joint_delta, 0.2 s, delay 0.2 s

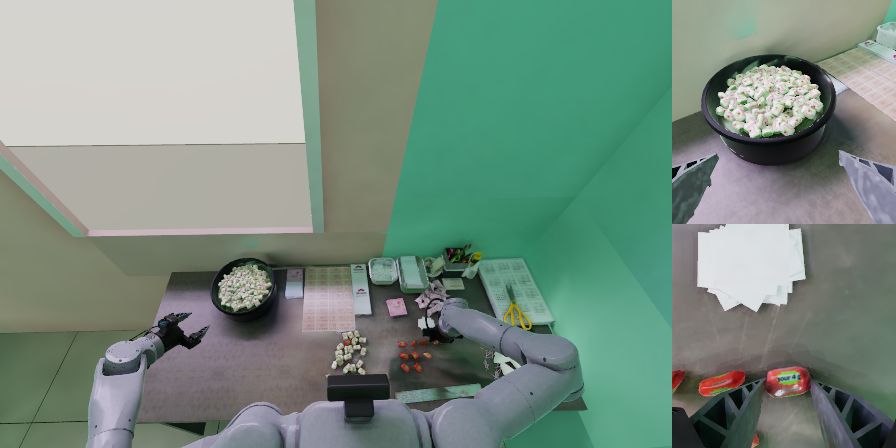R joints 1 -23 -44 -94 131 37 -31, 336 -353 21, 0 0 -100, -9 -100 0, 29. L joints 153 -21 -139 -84 -54 4 -51, 360 493 202, 70 -41 -58, -52 -86 -2, 83. Camera -56 46 1220, 63 -2 -77, -2 -100 1

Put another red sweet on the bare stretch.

R494495500505497496506510
